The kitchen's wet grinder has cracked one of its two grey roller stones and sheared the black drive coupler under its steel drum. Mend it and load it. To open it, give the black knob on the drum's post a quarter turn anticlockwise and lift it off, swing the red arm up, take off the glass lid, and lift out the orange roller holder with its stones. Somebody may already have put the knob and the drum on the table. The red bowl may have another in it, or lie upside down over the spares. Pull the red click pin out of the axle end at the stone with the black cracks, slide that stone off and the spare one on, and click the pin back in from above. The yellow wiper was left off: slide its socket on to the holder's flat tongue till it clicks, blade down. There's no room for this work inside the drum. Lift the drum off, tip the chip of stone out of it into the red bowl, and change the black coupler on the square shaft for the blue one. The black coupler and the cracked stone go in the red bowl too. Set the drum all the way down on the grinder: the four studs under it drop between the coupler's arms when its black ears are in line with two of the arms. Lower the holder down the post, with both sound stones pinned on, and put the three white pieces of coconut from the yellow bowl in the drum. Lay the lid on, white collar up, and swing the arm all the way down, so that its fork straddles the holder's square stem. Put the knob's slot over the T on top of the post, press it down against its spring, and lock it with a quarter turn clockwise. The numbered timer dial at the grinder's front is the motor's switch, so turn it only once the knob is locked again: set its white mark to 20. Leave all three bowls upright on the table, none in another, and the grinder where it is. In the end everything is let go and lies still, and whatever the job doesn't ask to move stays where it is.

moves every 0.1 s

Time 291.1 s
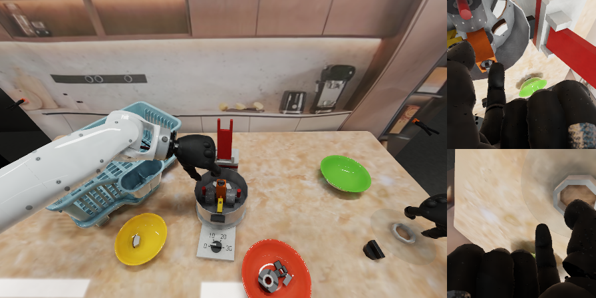C546 R645635302500600500508500400036e622539210 L488607326511597480592498540027e403556256

L482498488501498501500
L475500484501497502500e473488483
L468502482502496502500e469485478
L481501487
L483503486500499501500
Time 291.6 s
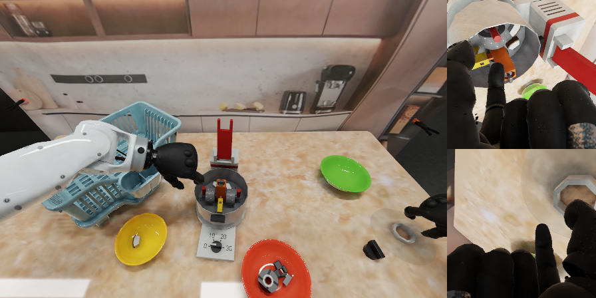C546 R645635302500600500508500400036e622539210 L476607319509598482590500544027e392552247

L476506483501498502500
L469508482501496503500
L482505487
L482507488501498501500
L476511485501497501500
